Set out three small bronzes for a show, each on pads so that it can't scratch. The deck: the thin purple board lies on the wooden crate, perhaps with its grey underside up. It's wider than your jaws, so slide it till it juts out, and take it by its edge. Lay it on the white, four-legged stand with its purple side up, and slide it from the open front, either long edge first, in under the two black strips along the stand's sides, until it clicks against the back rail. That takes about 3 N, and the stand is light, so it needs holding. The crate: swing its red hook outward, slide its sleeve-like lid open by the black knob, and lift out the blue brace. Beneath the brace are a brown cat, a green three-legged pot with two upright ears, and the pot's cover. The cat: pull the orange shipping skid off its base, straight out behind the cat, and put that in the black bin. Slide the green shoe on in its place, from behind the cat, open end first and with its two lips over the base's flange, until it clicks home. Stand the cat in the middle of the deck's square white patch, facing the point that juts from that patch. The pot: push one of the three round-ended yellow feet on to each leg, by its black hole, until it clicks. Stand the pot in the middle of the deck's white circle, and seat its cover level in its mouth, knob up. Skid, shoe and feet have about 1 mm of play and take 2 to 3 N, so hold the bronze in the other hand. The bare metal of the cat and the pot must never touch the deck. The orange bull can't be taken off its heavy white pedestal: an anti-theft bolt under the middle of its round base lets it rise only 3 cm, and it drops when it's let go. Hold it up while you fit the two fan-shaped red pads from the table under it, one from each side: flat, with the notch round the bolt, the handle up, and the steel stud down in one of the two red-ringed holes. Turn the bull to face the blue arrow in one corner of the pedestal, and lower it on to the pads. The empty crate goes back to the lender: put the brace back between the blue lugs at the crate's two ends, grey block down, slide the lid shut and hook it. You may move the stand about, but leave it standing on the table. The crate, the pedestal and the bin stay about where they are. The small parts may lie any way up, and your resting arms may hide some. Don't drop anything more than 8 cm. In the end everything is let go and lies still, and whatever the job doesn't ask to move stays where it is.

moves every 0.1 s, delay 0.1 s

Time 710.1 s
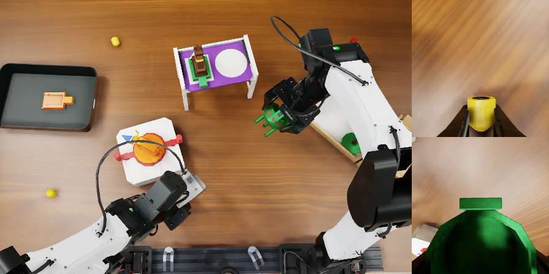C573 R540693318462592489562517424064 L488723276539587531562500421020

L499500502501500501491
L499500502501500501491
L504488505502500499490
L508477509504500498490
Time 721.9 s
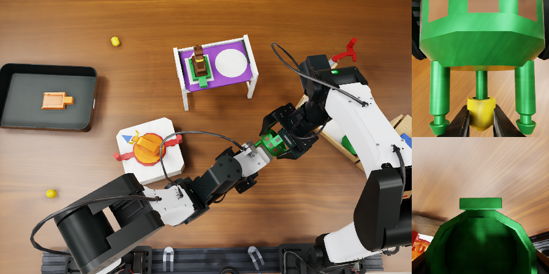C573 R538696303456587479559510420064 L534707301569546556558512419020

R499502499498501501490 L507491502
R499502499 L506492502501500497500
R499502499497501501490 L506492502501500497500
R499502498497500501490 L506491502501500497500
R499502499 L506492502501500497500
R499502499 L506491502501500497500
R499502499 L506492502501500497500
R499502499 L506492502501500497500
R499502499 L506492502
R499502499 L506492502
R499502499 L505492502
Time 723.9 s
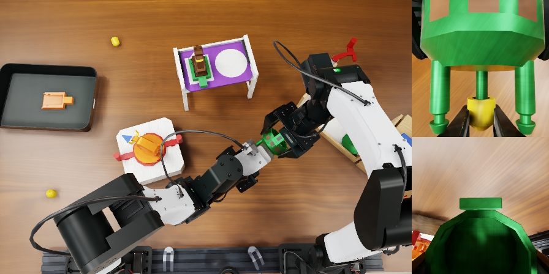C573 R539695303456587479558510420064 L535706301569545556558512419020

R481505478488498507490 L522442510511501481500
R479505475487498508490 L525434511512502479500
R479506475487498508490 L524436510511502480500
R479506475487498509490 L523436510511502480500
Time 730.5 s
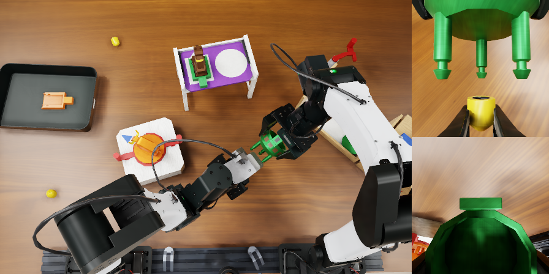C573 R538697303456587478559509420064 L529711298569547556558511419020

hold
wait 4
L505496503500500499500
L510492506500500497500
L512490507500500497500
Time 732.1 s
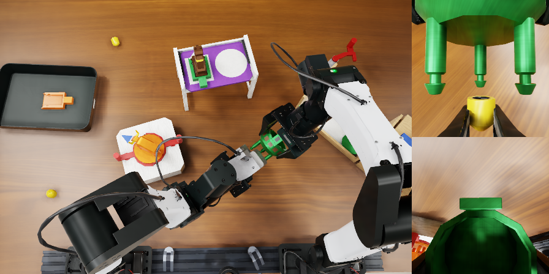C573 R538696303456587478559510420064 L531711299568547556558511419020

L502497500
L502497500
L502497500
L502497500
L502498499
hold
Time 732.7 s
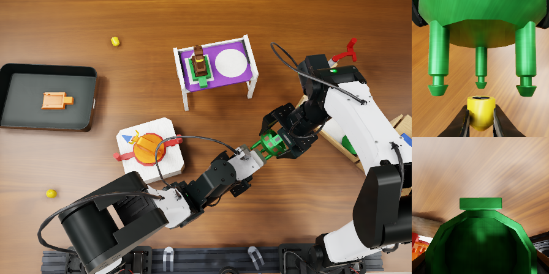C573 R538696303456587478559510420064 L531711299569546556558509419020

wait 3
L502498501
L504496503
L506495504
L508493505
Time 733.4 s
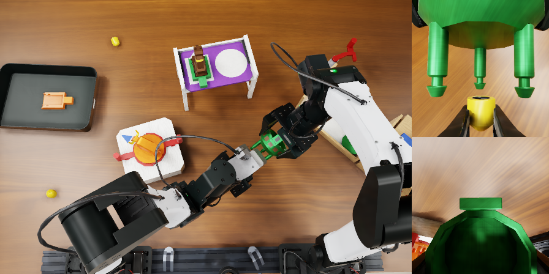C573 R538696303456587478559510420064 L531711299569547555558509419020

L509491505
L507492504
R498500497499499502490 L509486505503501498500
R495499493497499503490 L512479506504501495500
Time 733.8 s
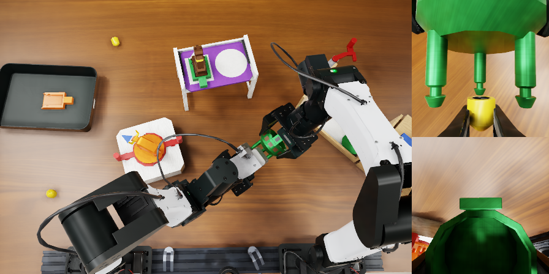C573 R538696303456587478559510420064 L532710300569547555558509419020

R493499491496499503490 L515472508505501493500
R491499489495499504490 L516468508506501492500
R490499488494499505490 L518462509507501490500
R489499486493499506490 L519459509508501489500
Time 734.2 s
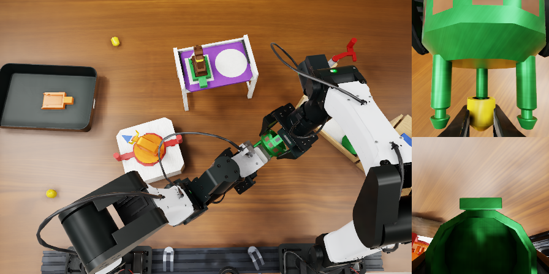C573 R538696303456587478559509420064 L534708300570545555558508419020

R487499484492499506490 L522452511509501487500
R486499483492499507490 L524447512510501486500
R486500483492499507490 L524447512510501486500
R485500483491499507490 L523448512510501486500
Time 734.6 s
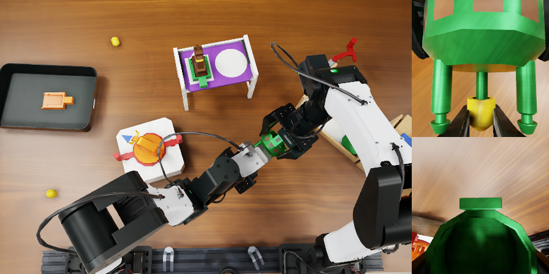C573 R538696302456587478559509420064 L534707301571543556558508419020

R489502487493499506490 L519459510508501490500
R491503490494500505490 L516466509506500492500
R493503492495500504490 L514472508505500494500
R493503492495500504490 L514472508505500494500
R494503494496500504490 L512476507504500495500
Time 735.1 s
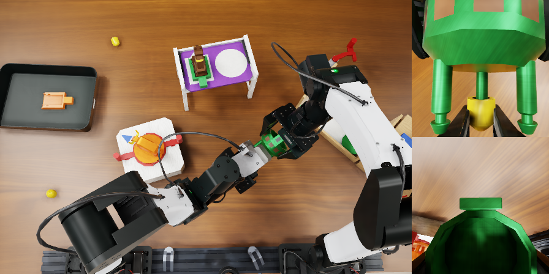C573 R538696302457587478559509420064 L535707301571543556558508419020

R495503495497500504490 L510480507504500497500
R495503496497500503490 L509482506503500497500
R496503496497500503490 L508485506503500498500
R496503497498500503490 L507487505502499499500
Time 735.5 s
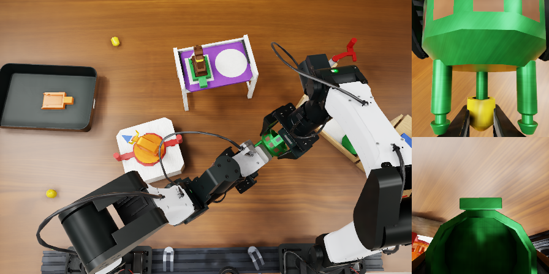C573 R539696303457588478559509420064 L535707301571543555558508419020

R497503498498500503490 L506490505
R497503498498500503490 L504492504502499500500
R496502497498500503490 L504492504
R496502497498500503490 L504492504
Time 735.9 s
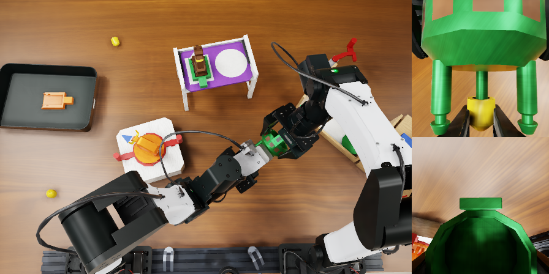C573 R539696303457588478559509420064 L535707301571544555558508419020

R496502497498500503490 L504492504
R496502497498500503490 L504492504
R496502497498500503490 L504492504
R496502497498500503490 L504492504
R496502496497500503490 L504492503
R496502496497500503490 L503492503
R496502496498500503490 L503492503
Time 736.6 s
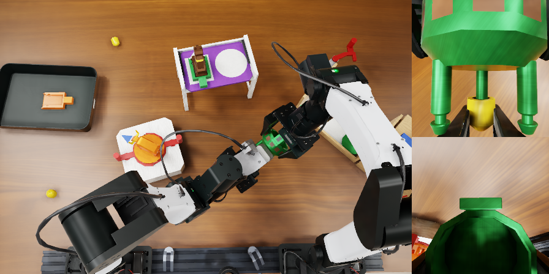C573 R539696303457588479559509420064 L535708301570545555558508419020

R496502497498500503490 L502492503
R496502496497500502490 L502492502
R496502496498500502490 L503492502
R497502497 L503492502
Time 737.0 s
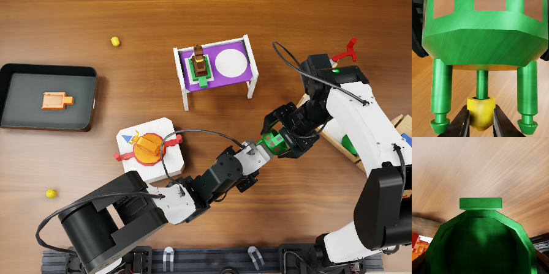C573 R539696303456588479559510420064 L535708301570545556559509420020

R494501493496500503490 L506484503503501495500
R491500489494499504490 L509475505505501492500
R489500487493499504490 L513468505506501490500
R487500484492498505490 L516460506508502487500
R485500482490498506490 L518452508509502485500
R483500479489499507490 L520445510510502482500
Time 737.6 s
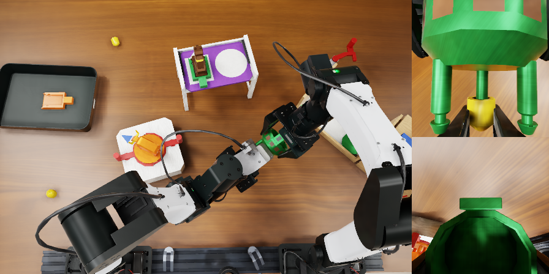C573 R539696303456587479559511420064 L535708301569545556558510419020

R481500477488498507490 L523437511512501480500
R479500475487498508490 L525430512513502477500
R479500475487498507490 L524431512512501478500
R479502475487498507490 L524433512511501478500
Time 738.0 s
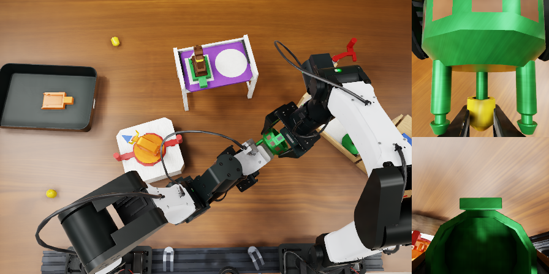C573 R539695303455587479559511420064 L535707302570544556558511419020

R479502475487498507490 L524434512511501478500
R483503480489499505490 L519447510508500483500
R486504484491500504490 L515459508506500486500
R489505487492500503490 L512466507504500489500
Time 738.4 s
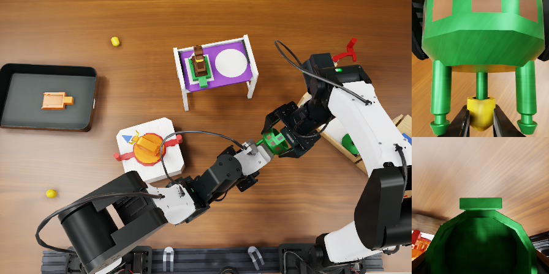C573 R539695303455587479559512420064 L535706302570543556558511419019

R489505487492500503490 L512467507504500489500
R490505489493500502490 L510473506503499491500
R491505490494500502490 L508478505502499492500
R492505491495500501490 L506482504501499494500
R493505492495500501490 L506485503500499495500
R494504493496500501490 L505487503500499495500
R495504495496500500490 L504489503500499495500
R495504495497500500490 L504492503499499496500
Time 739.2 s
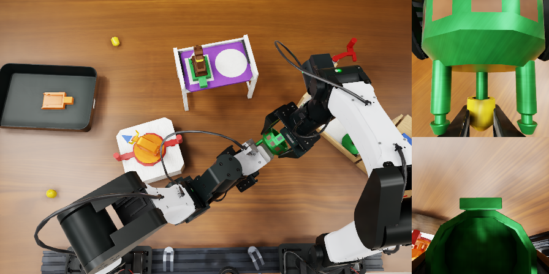C573 R539695303455587479559512420064 L535707302570544556558511419019

R496504496 L503494502499499497500
R497504497498500499490 L502496502498499498500
R497503497 L503496502499499497500
R497503497 L503495501499499497500
R497503497 L503495501499499497500
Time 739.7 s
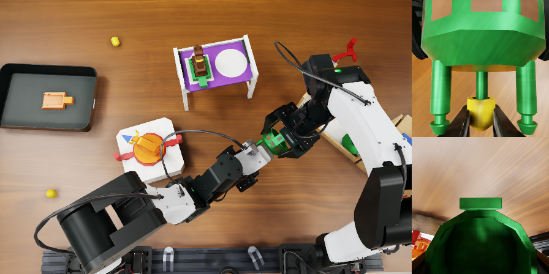C573 R539696303454587479559512420064 L535707302570545556558511419019

R497503497 L503495502499499497500
R497503497 L503495502499499497500
R497503497 L503495502499499497500
R497502497 L503495501499500497500
R497502496 L503494502500500497500
R497502497 L504494501500500497515
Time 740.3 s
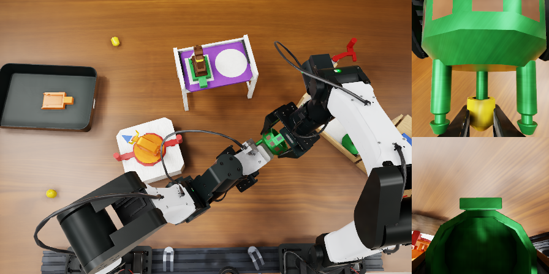C573 R539696303455587479558512420064 L535707302569545556558511419019

R497502497 L504494501500500497515
R497502497 L504494500500500497509
R498502497 L505494500500501496500
R498502497 L505494500500501497500
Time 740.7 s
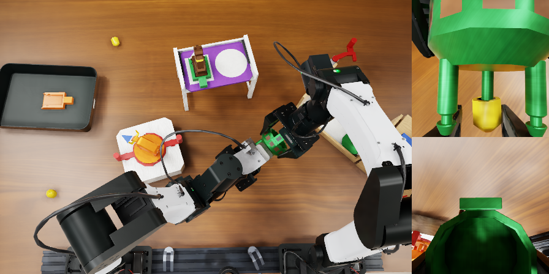C573 R539696303455587479558511420064 L534707302568546557559512420033

R498502497 L505494500500501497500
R500502499 L501492497500501496500
R501502501500500499490 L497491495501501496500
R501502501 L491493491501501497500
R501502501 L487495487500501497500
R503503501 L485497486
R506504502501500496490 L489500488
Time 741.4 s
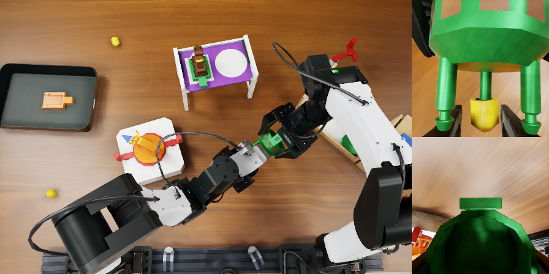C573 R537695303452585479558512419064 L532706301569544558560511421033

R508505502501499495490 L489504488499502500500
R508504501501499495490 L489508488
R508504501501499495490 L487510487498502502500
R507503502501499496490 L486512486498502503500
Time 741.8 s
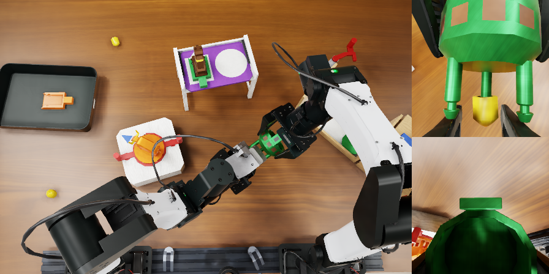C573 R537696303453586478558511419064 L531705300570541559560511421033

R505501502 L485515485497502504500
R503500502 L483520484496502506500
R501497502 L483527484495502508500
R500497502 L484527485495502508500
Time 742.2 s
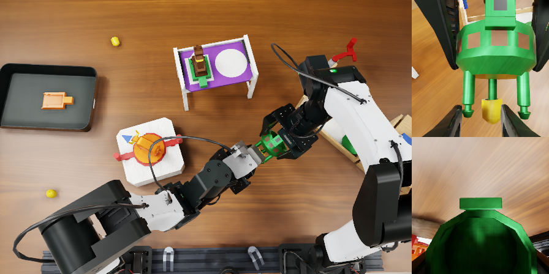C573 R539697303456587477559508419064 L531701300571538559561511421033

R500497502 L485527485495502507500
R500497502 L485527485495502507500
R500497502 L485527485495502508500
R499497502 L486526486495502507500
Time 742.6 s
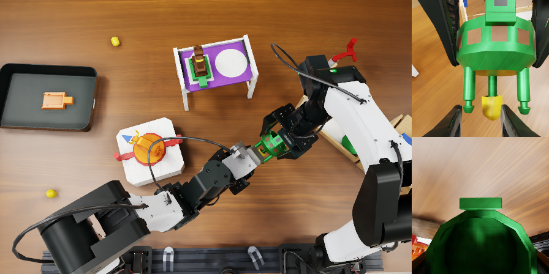C573 R539697303456587477559509420064 L530702300570539559560511421033

R499497502 L490521489496502506500
R499497501 L494514492498502504500
R499497502 L497509495499501503500
R499497501 L498506497
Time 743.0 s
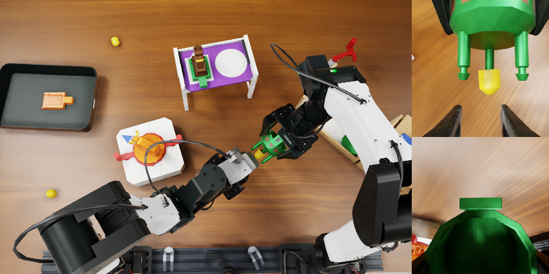C573 R539697303456587477559509420064 L527707297569544557559510420033

R499497501 L499504498
R499497501 L499504499
R499497502 L499503499
R499497501 L499503500
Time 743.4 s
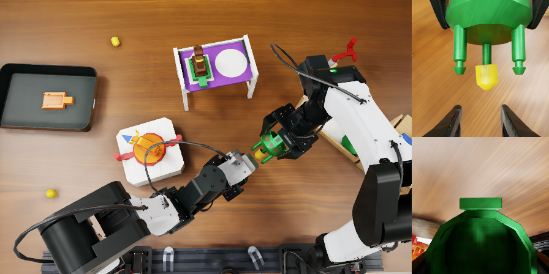C573 R539697303456587477559509420064 L527707296569544557559510420033

R499497501 L499503500
R499497501 L499502501
R499498501 L499502501
R499499501 L500502501
R500499501
hold
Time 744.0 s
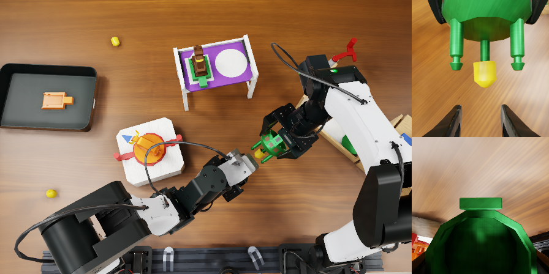C573 R538697303456587478559509420064 L527708296569545556559511420033

hold
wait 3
L504502502501499501500
L507504503503498503500
L510502504507495504500
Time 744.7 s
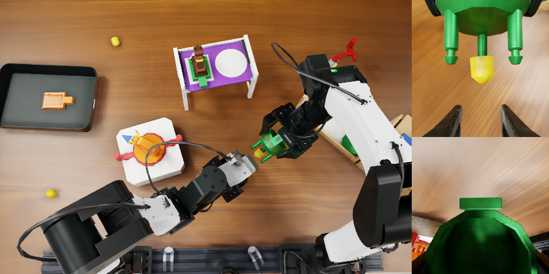C573 R538696303456587478559510420064 L527710296568547556558511419033

L511494507511492505500
L511489509516488506500
L509487511518485507500
L507488511520483508500
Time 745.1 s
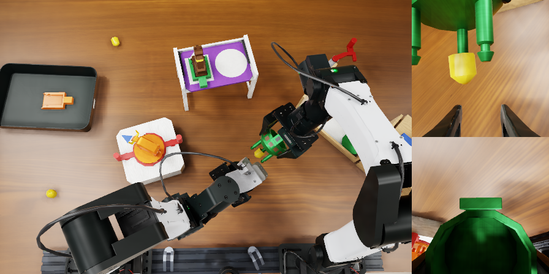C573 R538696303456587478559510420064 L530712294562547563559523423033

L505486513521482508500
L503487514520482508500
L502487514518483507500
L501489515515486505500
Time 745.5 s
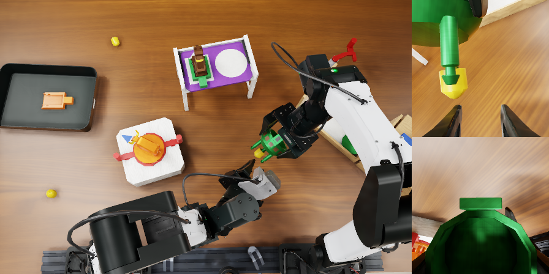C573 R538696303456587478559510420064 L533711295550540577564543437033

L502490515511489503500
L501493519507492501500
L502493520504495499500
L504493518502497497500
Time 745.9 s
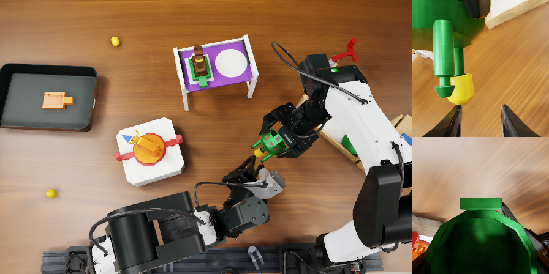C573 R538696303456587478559510420064 L533712298541535584566553446033

L506492518502497496500
L508492516501498496500
L508493513501499496500
L508492511501500496500
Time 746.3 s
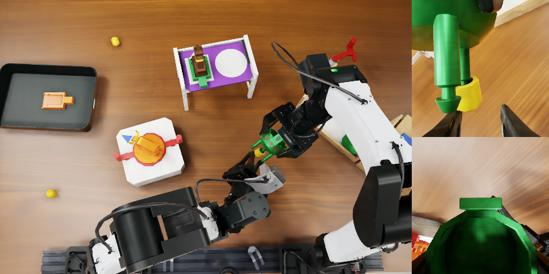C573 R538696303456587479559510420064 L533712301539534586566554449033

L506487506502500495500
L504482501502500494500
L504483501502500494500
L504483502502500494500
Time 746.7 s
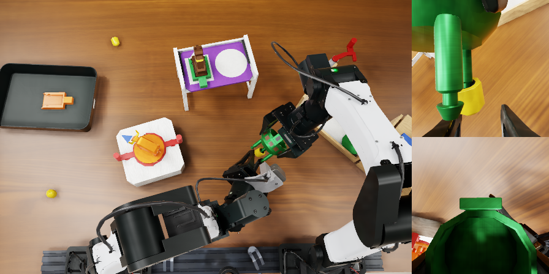C573 R538696303456587479559510420064 L533712301538534586566555449033

L503483503502499494500
L503483503502499494500
L503483503502499494495
L503483503502499495495
L504484503501500495493
L504487502501501495493
L504493501500501497493
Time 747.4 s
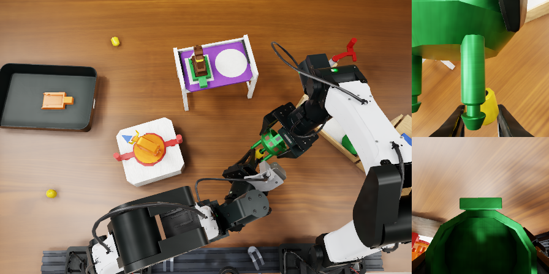C573 R538696303456587478559510420064 L533709302538531587569553451026

L501503500499501501493
R501502500 L500506500499500502493
L500505500499500502493
R501502500 L500504500499500501493
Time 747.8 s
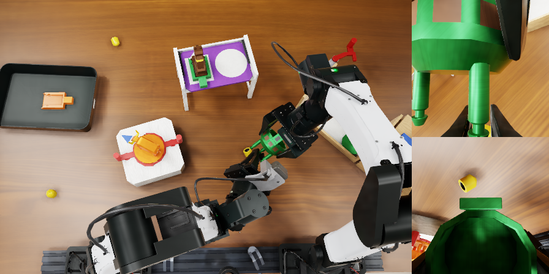C573 R538696303455587478559510420064 L534707302540530587570552451015

R501502500 L501503500
L501502500
L501502500
L501502500
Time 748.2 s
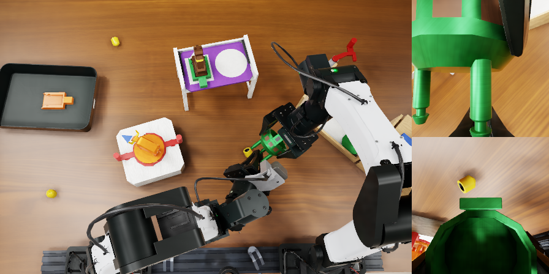C573 R538696303456587478559510420064 L534707302539530587569552450009

hold
hold
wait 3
L496501494500500500524
L493500487500499500524
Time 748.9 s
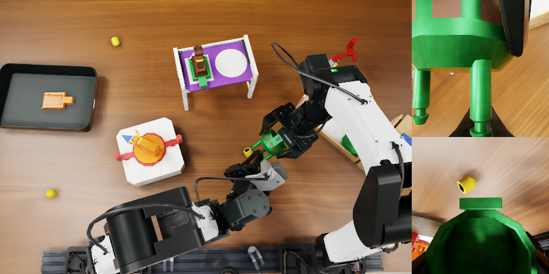C573 R538696303456587478559510420064 L534708302539530587569552450015

L487500483501499500512
L481501479
R493500493498500504490 L471496479499497502500
R485499486497500507490 L466490478498497502500
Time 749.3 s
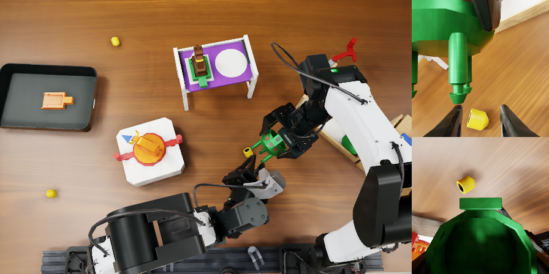C573 R538697303456587478559509420064 L532710296541533585567553447032

R478494486497500512490 L461481478494497501524
R472487490500500515490 L458480479490498502524
R475485495501501514490 L466480484491498499511
R476484494501502515490 L471476489490497495500
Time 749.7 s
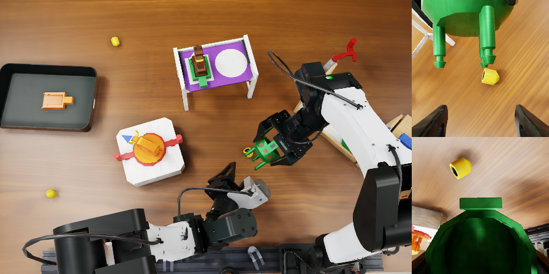C573 R534697299448582475558512420064 L521706290537543582563553444056

R475484494500502517490 L468479492488497498500
R473482493500502518490 L466473494487496497500
R478484495500501515490 L478475498491496494500
R478483494500501515490 L479477497492496494500
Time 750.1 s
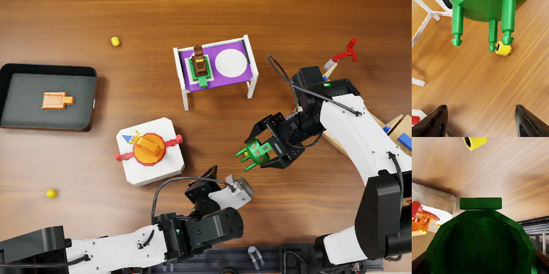C573 R528694297437574476555520419064 L510700286533556576562548438056

R476483494500502516490 L473482494490497498500
R473481492500502518490 L465480493488497499500
R478482493499502515490 L478480496492498495500
R479482492498501516490 L479483496492499496500
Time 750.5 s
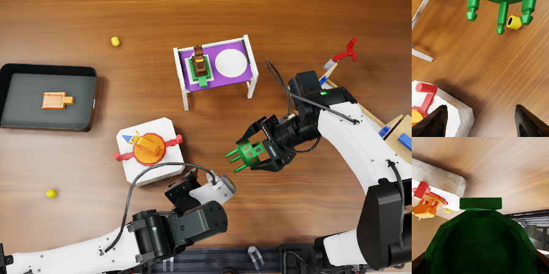C573 R522691295428566478550528418064 L499696283528566570563542435056

R477482493499501517490 L471488494491500501500
R475480491499501519490 L464488493490500502500
R479481492498501515490 L477487496494502499500
R480480491496501516490 L477489496494503500500
